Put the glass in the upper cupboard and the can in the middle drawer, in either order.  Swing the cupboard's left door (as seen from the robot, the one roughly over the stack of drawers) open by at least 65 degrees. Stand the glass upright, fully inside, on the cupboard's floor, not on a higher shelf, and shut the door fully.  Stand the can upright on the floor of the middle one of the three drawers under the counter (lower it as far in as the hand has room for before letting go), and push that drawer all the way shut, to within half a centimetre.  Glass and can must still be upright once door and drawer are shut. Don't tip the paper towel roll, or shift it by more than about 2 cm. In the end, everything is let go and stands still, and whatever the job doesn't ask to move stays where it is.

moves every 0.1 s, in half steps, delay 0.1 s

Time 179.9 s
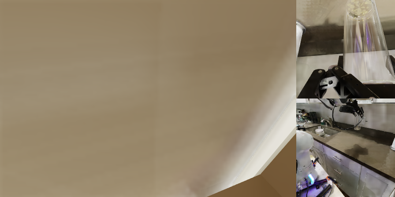C535 R528666492566574513482499598072e375607450

R487332529499500497490
R489332530499500497490e488500509
R490332532e497494517
R490334532498500496490
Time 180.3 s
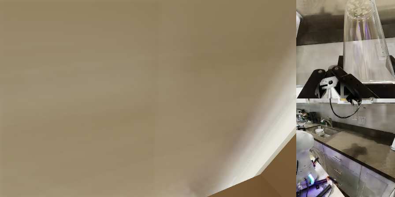C535 R523642498566574515479498598072e370609446

R496334530
R499334532
R520338540498502496490
R543340549
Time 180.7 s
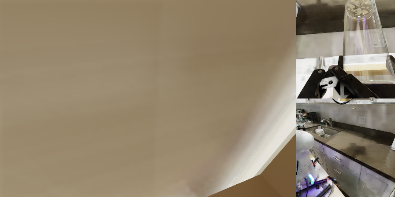C535 R518620503567573517477498597072e370609448

R576376553498506496490
R597412552497508498490
R605444547494510499490
R600460540496510500490
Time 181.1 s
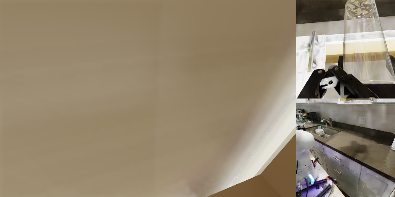C535 R522603509568571518476498597072e377606453

R581468525496510500490
R569472518497508498490
R560474513497508498490
R555478510499508497490
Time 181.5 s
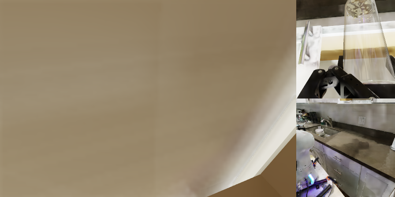C535 R530601513568572516478499598072e385603459

R553482509499508497490
R550484509499506497490
R549484511499506497490
R549484511498506496490
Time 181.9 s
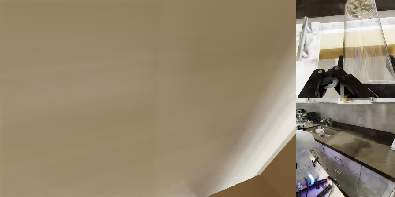C535 R533600514568572516479499598072e388603462

R549484511498506496490
R544486508498506496490
R541486506499506497490
R535486505499506497490
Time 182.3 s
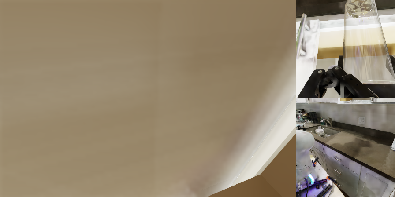C535 R536600515568572515479499598072e390603463

R533484504499506497490
R530486504498506496490
R528486503498506496490
R527488502498506496490
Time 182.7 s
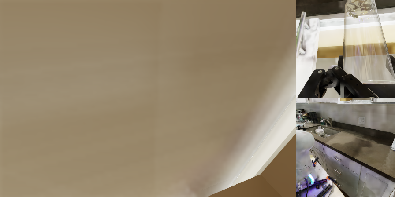C535 R537599516568572515479499598072e391603464

R521492501
R513494498
R505496496
R500496496
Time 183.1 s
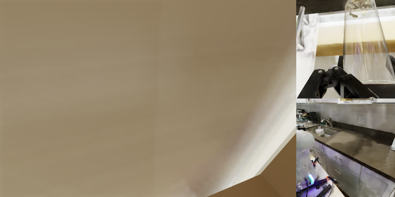C535 R540599516569571514480500598072e393602467

R496498495
R495500497
R494502499
R494502499
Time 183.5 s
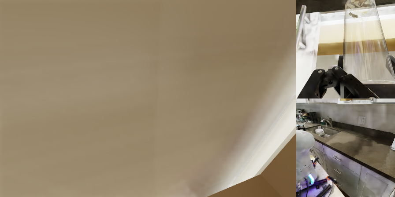C535 R541598516569571512482500598072e394602467

R494502499
R494502499
R496502500
R496504500
R496506500
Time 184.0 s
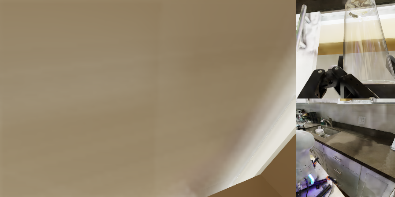C535 R540597516570571512482500598072e393602467

R496506500
R497504501
hold
hold
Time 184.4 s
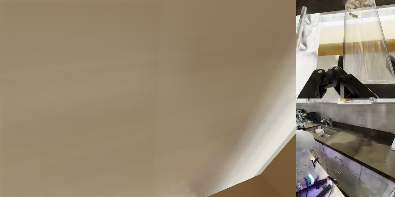C535 R540598516569571513482500598072e393602466

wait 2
R529500510500502500490
R555500517501506498490
R584502527501508498490
R607498532501510498490
R604496533501510498490
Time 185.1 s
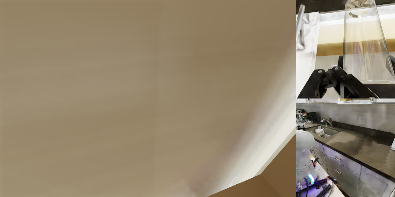C535 R544600517570571511484501599072e396603469

R609492536501510498490
R611490537502510497490
R598486531504510498490
R599490530503510499490
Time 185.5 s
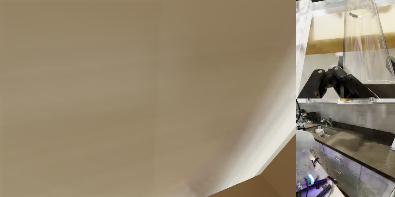C535 R556601521570571508488501599072e407604478

R597494526503510499490
R584496520502508501490
R570508516501506503490
R557516514499504506490
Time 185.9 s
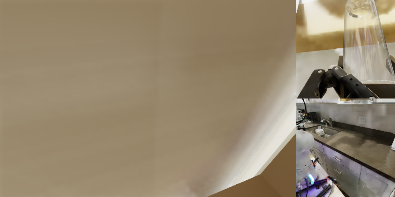C535 R567601525571570506492500600072e417608485

R540514508500504504490
R530516504499502506490
R522518502500500507490
R519520500502500508490
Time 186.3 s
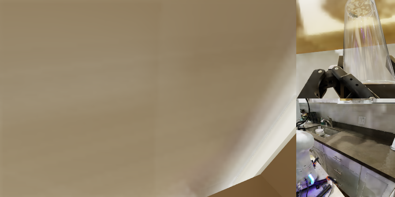C535 R571604526570571504494501600072e423611489

R517516499501500505490
R514516499
R514518499501498505490
R514520499500498507490
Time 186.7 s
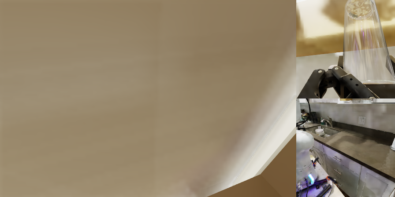C535 R572606527569572504494501600072e424611490

R513524498502498508490
R513522498500498507490
R512516500
R512510500
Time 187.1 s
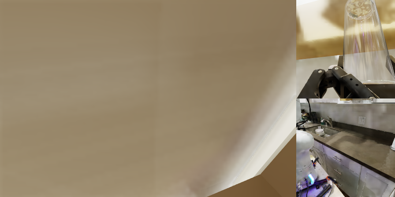C535 R572608527568573503494501600072e424612490

R510508499
R510506499
R510506499
R510504499
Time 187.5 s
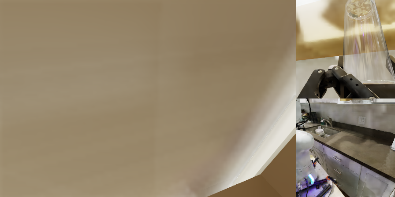C535 R573608527567574504494500600072e425612490

R507504500
R506504501
R503504502
R502504501
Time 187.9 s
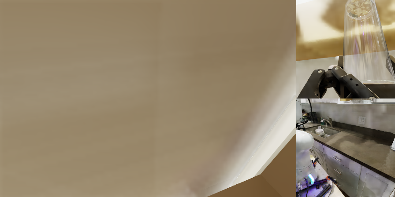C535 R574608526567574504493500600072e426613491

R500504500
R498504499
R498504499
R498504499
R498504499
R498504499
R498504499
R498504499
R498504499
R498504499
R498504499
R498504499
R498504499
R498504499
R498504499
R498504499502500501516
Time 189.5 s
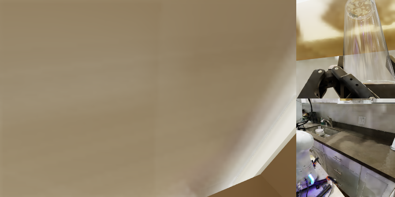C535 R574608527567574504493500600072e427613491

R498504499502500501516
R498504499500500500516
R497500501500500500510
R496494502
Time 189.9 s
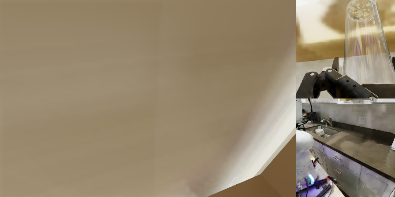C535 R574610526566575504494500600087e427613491

R496488502
R496490502
R498490503
R498494503
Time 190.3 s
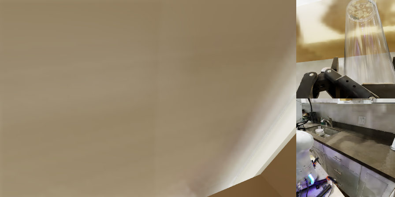C535 R574610526566575504493500600088e427613491

R500498504
hold
hold
R478494498500500496500
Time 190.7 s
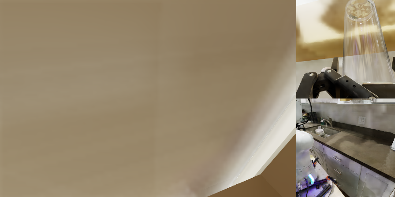C535 R573609527566575505493500600088e426613490

R454486495500498493500
R428480491501498491500
R408480489502498492500
R399482486504498493500
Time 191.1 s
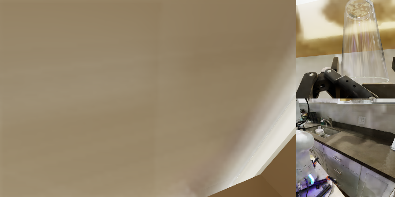C535 R569606527569572504492502600088e420610488

R395488483506496494500
R393492480506496494500
R393496475504496493500
R421502480503498495500
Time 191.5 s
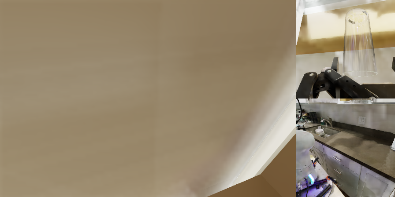C535 R556602525572569507490501599088e407604478

R421504476505498496460
R421504468505496496460
R415500463504496493460
R431500467503498495460
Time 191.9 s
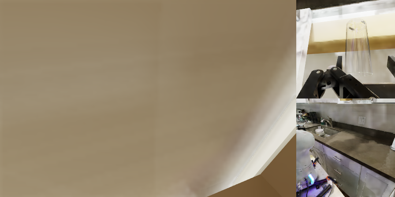C535 R544601522573568509486501599071e396603469

R427498465503498495460
R425498462504498493460
R418496457504498493460
R434498462506500494464
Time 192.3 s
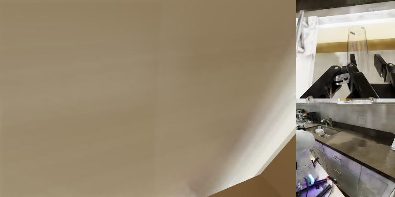C535 R533599518574566512483501599032e386603460

R431496460506500494473
R428496456503500495483
R421494452501500494493
R437496457
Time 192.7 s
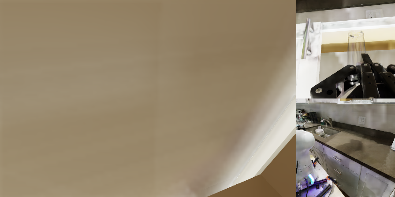C535 R522598514575564515480500598000e377606452

R431498456503500495500
R426498455
R417498452500500496500e423538465
R434498458e436532478
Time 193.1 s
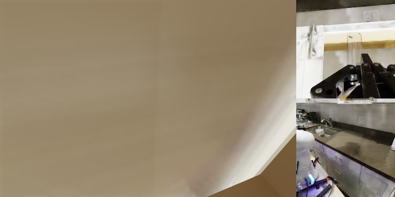C535 R511596510576562519477499597000e368610445

R429500459
R424500463498502499500
R414500464
R433500469
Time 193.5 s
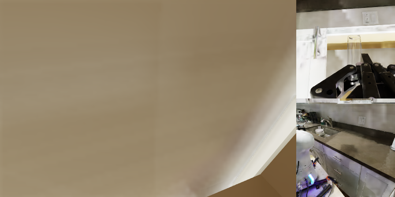C535 R500595506578560519476500597000e359616440

R429500471501504498500
R425500473
R415500474
R432500477502506501500
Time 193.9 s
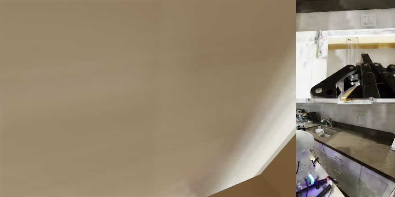C535 R488595504579559519475501597000e352622436

R427500482504508500500
R424500487506508501500
R415500490505508503500
R431500491505508503500
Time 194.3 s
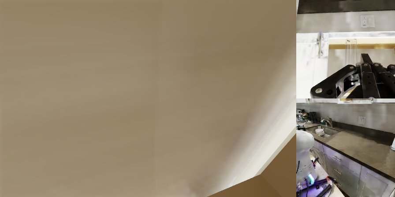C535 R476594503580557519476502597000e345628433

R429500494505510503500e454530514
R425502497505512503500
R416502500505512503500
R434500497505512503500
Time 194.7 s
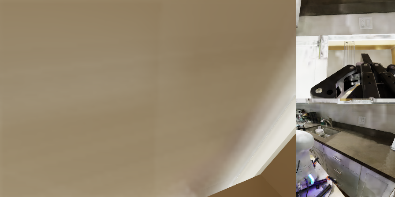C535 R464594504580557518477502597000e340633433

R432500501505512503500
R429500506504512505500
R418500511504514505500
R437496508505512503500
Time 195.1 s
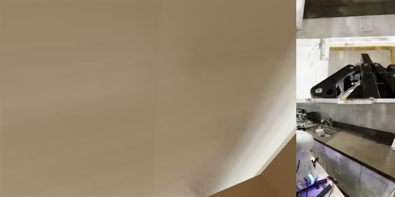C535 R453595506581557515480503598000e335638434

R433492513507512504500
R429490518507514504500
R419490526506514506500
R436488520506512506500
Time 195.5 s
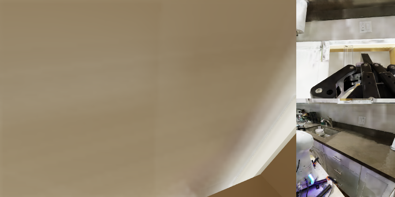C535 R442596510582556512484503599000e331641435

R442486530505514503500
R445486541507514504500
R440486553506514506500
R445486565506516506500
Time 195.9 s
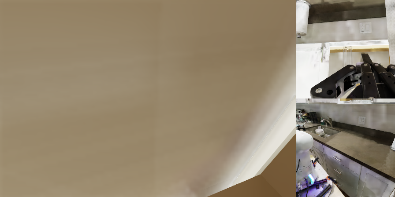C535 R432596515583556509488502599000e329643438

R456482569506514506500e485468575
R469482567505514508500
R478482559505512508500
R489480542505510508500
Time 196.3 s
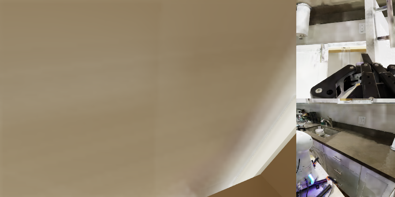C535 R424596524583555505493502600000e326642445

R490480536505508508500
R490482532506506509500
R490484532506506509500
R491484530506506506500
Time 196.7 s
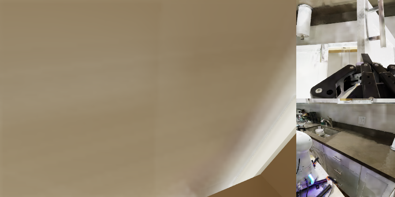C535 R422596529583555502495503600000e325640449

R492484528506506506500
R493484526506506506500
R492484525505506508500
R493484524505506508500
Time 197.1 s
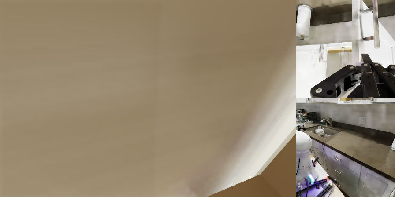C535 R421596532584555502496503600000e325639451

R495484520506504509500
R498484515508504507500
R500484512508504507500
R499484509506504506500
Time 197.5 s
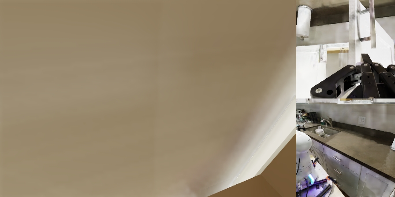C535 R420596533583555501497503600000e325638452

R499486509506504506500
R499486509506504506500
R502486508504504505500
R503488507
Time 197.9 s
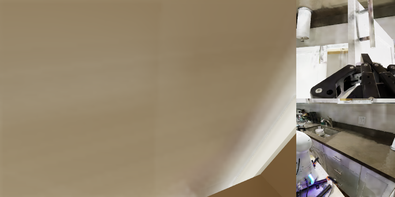C535 R420595534583556501498501600000e325638453

R501492505
hold
hold
R497502498
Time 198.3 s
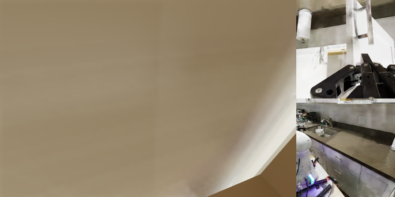C535 R421593535582558501499500600000e326636456

R498504496
R498504496
R498504496
R498504496
R498504496
R498504496
R499504497
R501504498
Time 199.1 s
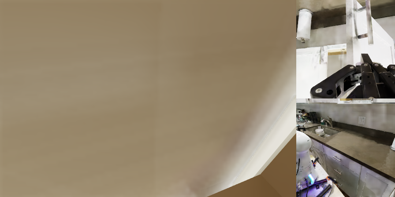C535 R420593535582557501499500600000e326636456

R501504498
hold
hold
hold
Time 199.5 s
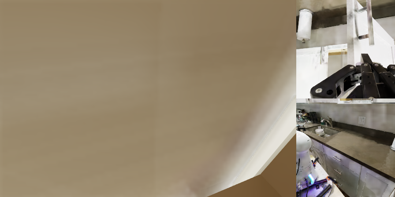C535 R420594535582557500500500600000e326636455

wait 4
R520498524
R539498547500502500500
R563498562
R582496569
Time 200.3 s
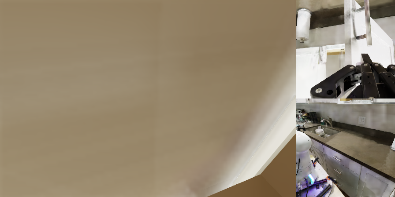C535 R422594537582557501499500600000e327635456

R578494557
R573492537
R564488522
R552484503
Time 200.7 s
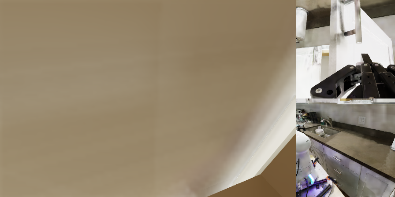C535 R432596544581558500499500600000e329630461

R546482486
R543482472
R541484464
R541488459498498496500
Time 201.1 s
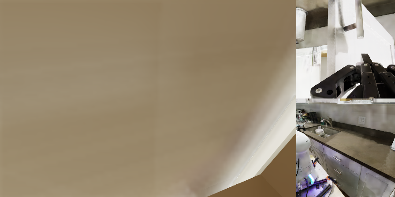C535 R438595543581559501500499600000e331628462

R540490457
R543492449496496495500
R546494444496496495500
R559494430496494495500
